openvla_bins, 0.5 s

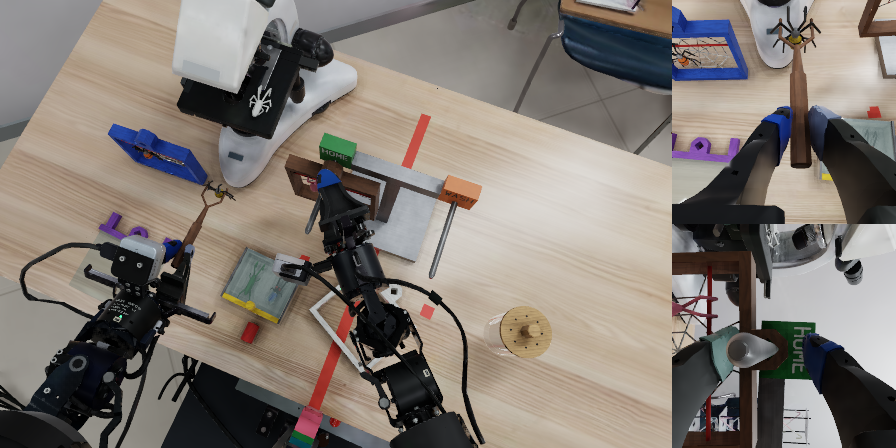R -14 -56 653, -34 -90 27, -3 -27 -96, 41. L -200 31 659, 29 -63 72, 93 35 -7, 11. Camera 820, 0 -26 -96

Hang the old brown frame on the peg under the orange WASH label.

131 124 129 129 129 129 0 128 128 128 128 128 128 0
